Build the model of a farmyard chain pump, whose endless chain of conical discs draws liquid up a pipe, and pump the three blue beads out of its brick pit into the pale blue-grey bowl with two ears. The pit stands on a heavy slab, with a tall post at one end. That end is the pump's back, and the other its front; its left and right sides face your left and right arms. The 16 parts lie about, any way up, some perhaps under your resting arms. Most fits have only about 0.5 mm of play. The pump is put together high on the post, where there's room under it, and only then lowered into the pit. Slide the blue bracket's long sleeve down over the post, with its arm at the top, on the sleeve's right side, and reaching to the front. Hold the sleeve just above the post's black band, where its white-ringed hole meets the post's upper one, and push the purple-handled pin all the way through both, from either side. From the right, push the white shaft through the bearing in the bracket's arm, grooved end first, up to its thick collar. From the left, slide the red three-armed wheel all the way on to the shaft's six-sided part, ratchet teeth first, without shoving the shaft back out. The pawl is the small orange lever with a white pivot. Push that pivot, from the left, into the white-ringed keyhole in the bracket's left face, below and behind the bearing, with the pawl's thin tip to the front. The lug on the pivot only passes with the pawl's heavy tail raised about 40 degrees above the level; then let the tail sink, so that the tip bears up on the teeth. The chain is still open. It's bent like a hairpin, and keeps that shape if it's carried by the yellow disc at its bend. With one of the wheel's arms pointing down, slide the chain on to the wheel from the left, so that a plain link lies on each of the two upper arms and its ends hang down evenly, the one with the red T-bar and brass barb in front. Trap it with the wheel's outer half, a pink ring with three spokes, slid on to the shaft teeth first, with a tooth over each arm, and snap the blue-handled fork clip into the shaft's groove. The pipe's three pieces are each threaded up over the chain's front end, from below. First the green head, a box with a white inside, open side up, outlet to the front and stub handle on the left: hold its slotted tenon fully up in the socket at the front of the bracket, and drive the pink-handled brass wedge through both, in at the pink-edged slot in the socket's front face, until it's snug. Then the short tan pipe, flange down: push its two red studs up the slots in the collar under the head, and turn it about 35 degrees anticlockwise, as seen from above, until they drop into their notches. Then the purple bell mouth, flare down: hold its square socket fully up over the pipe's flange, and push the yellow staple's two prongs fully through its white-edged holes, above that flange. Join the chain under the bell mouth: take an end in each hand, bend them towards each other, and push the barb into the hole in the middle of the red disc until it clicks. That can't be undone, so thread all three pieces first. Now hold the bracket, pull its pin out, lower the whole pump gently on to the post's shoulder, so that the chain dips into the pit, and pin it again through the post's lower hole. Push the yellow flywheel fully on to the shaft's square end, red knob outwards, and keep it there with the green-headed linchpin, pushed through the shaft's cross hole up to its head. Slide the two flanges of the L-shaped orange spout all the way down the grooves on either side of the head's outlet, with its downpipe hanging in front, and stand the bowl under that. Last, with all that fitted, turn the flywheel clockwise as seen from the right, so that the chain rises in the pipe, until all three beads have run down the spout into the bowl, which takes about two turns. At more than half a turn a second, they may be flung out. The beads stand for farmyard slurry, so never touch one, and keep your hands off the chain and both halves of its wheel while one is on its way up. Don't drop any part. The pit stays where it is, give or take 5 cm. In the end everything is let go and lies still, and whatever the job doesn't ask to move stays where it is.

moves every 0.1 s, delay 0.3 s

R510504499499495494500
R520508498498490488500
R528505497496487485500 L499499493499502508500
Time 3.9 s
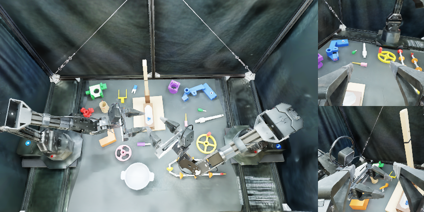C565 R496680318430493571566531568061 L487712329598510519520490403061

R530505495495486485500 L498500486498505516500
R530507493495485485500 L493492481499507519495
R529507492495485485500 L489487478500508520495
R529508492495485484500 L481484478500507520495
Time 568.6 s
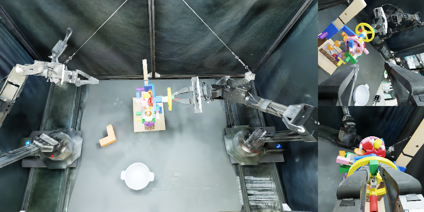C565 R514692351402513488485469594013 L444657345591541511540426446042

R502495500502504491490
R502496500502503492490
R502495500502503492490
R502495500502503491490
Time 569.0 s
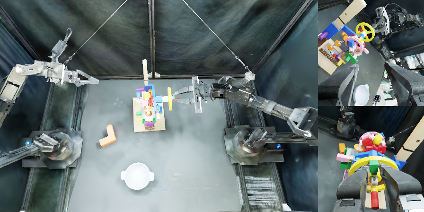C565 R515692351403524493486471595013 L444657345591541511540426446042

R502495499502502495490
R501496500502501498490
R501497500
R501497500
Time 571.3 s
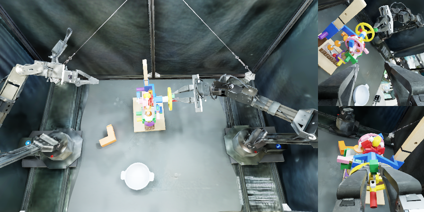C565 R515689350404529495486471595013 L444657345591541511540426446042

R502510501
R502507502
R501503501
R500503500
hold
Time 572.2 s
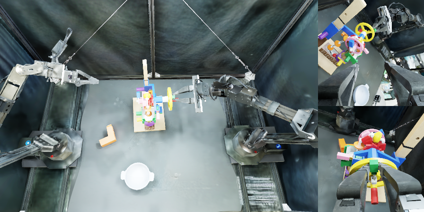C565 R515692351405531495486473595013 L444657345591541511540426446042

R500501501
R500502501
R500504501
R500504501
R500503501
R500504501
R500505502
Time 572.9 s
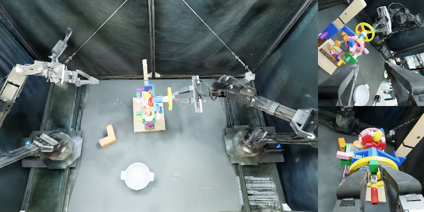C565 R515692351405531495486472595013 L444657345591541511540426446042

R500509503
R500509503
R500500500500500500490
R500500500
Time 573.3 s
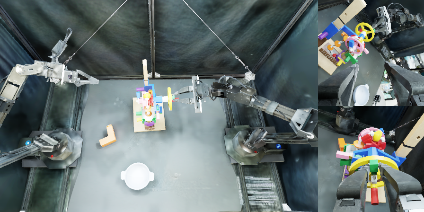C565 R515693351405530495486472595013 L444657345591541511540426446042

hold
hold
hold
R500498500
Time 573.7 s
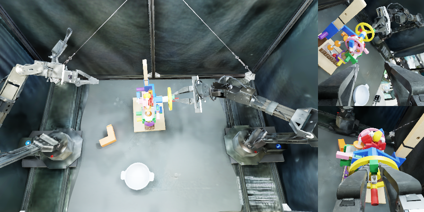C565 R515693351404529495486472595013 L444657345591541511540426446042

R500495499
R500492498
R499490498501500499490
R499490497
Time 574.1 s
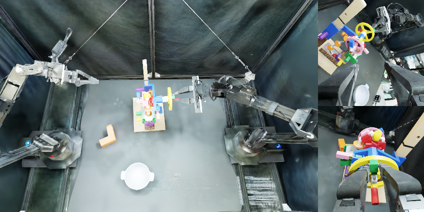C565 R515693351405529495486472595013 L444657345591541511540426446042

R498491497
R498490497
R498490497
R498490497
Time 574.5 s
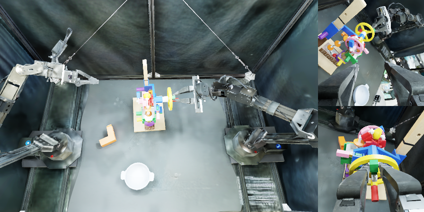C565 R516693351405532496486473595013 L444657345591541511540426446042

R498490497
R499492498
R499496499
R500497499
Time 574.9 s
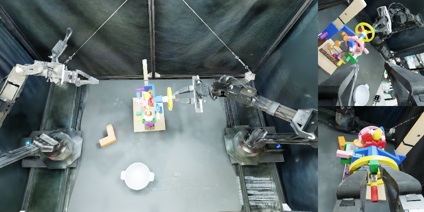C565 R516692351405532496486472595013 L444657345591541511540426446042

R500498499
R500499500
hold
hold
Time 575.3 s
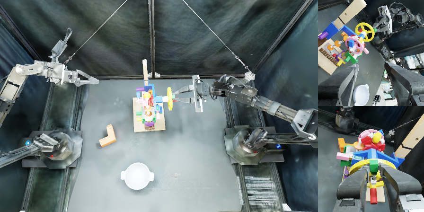C565 R516691351405531495486472595013 L444657345591541511540426446042

R500500500499499502490
R500500500499499504490
R500503502499499504490
R501508502498499504490
R502512503497500502490
R502513503
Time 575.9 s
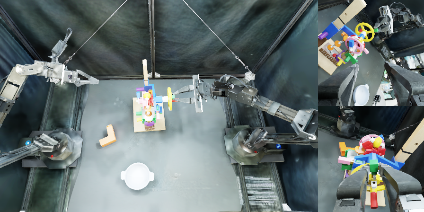C565 R515688350404527494486471595013 L444657345591541511540426446042

R502513504
R502513503
R503513503
R503513503
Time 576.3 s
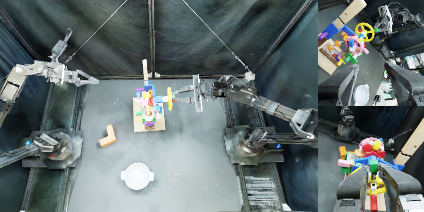C565 R515688350403522492486472595013 L444657345591541511540426446042

R503514503
R503513503
R502511503
R500500500500500500490
